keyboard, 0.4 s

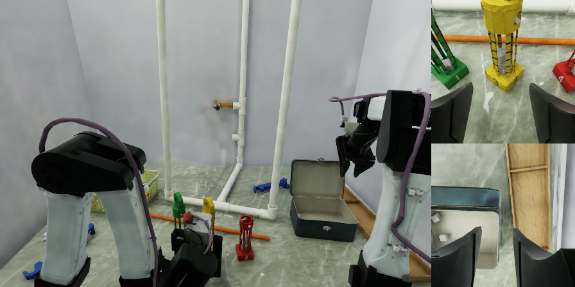R 432 350 685, 6 85 53, 99 -1 -11, 34. L -31 471 485, 20 9 98, 98 1 -20, 64. Camera 520, 0 35 94, 100 0 0

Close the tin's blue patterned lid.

R> d3 f20 w8 k1 e1
